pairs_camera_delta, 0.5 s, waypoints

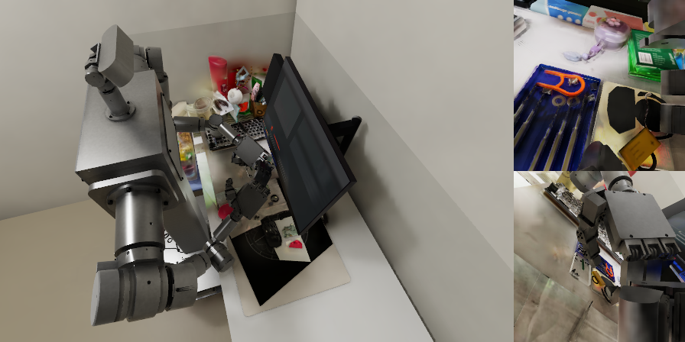R -45 27 990, -26 -52 82, -94 34 -8, 109, tips -62 -34 151, -95 -158 147, -70 -178 144, -6 -90 64. L 20 -29 1169, 23 22 95, 92 28 -28, 48, tips -57 82 129, -65 136 125, -42 161 129, -11 105 32. Camera 973, 0 -57 -82

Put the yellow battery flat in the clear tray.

R: position x=+0 y=+0 z=+0 grip=+3 thumb thumb_x=+0 thumb_y=+0 thumb_z=+0 index index_x=+0 index_y=+0 index_z=+0 middle middle_x=+0 middle_y=+0 middle_z=+0 ring ring_x=+0 ring_y=+0 ring_z=+0 | L: position x=+1 y=+2 z=+2 rotation rx=+0.0 ry=+0.1 rz=-0.1 grip=-3 thumb thumb_x=+0 thumb_y=+1 thumb_z=-1
